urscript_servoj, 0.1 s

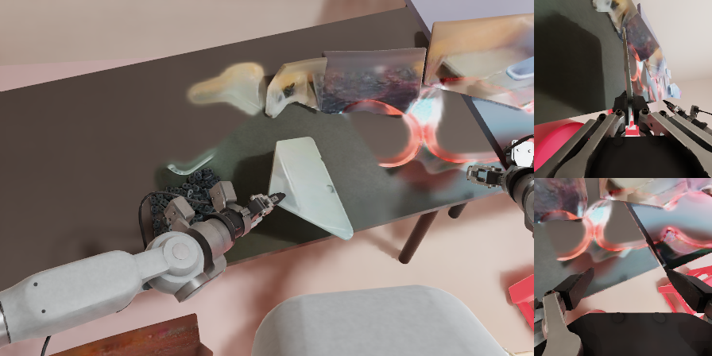R joints 12 7 -64 106 110 -20 36, 546 -444 131, 63 -13 -77, -20 -98 1, 100. L joints -10 -34 72 -116 -145 -15 -12, 502 6 156, 59 -65 -49, 10 -54 84, 5. Camera -8 69 1098, 51 -4 -86, -7 -100 0
servoj([0.2066, 0.1182, -1.1155, 1.8534, 1.9245, -0.3538, 0.6334]) # right
rq_move(0) # right
servoj([-0.1670, -0.5956, 1.2585, -2.0326, -2.5364, -0.2674, -0.2140]) # left
rq_move(243) # left

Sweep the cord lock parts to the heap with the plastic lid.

servoj([0.0272, -0.6515, 1.2528, -1.9870, -2.4945, -0.4160, -0.0012]) # left
rq_move(255) # left
